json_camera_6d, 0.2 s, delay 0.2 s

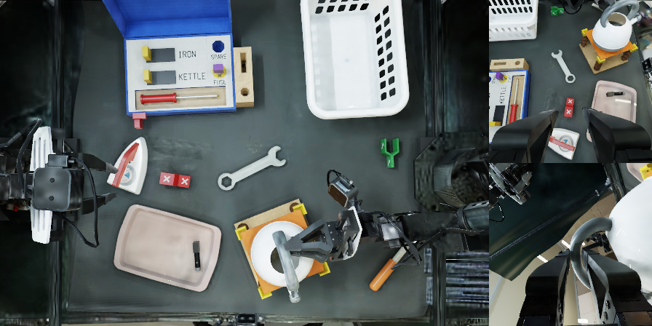R 76 142 637, -99 12 -3, 4 54 84, 14. L -206 31 576, 65 3 76, 0 100 -4, 28. Camera 857, -1 -4 -100
{"right": {"position": [0.076, 0.142, 0.637], "rotation": [-0.121, -0.834, 0.539, 0.042, 0.538, 0.842], "gripper": 0.014}, "left": {"position": [-0.206, 0.031, 0.576], "rotation": [0.764, -0.022, -0.645, -0.005, 0.999, -0.040], "gripper": 0.028}}

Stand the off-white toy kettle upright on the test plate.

{"right": {"position": [0.078, 0.144, 0.655], "rotation": [-0.116, -0.834, 0.540, 0.053, 0.537, 0.842], "gripper": 0.000}, "left": {"position": [-0.206, 0.031, 0.577], "rotation": [0.764, -0.020, -0.644, -0.007, 0.999, -0.040], "gripper": 0.028}}
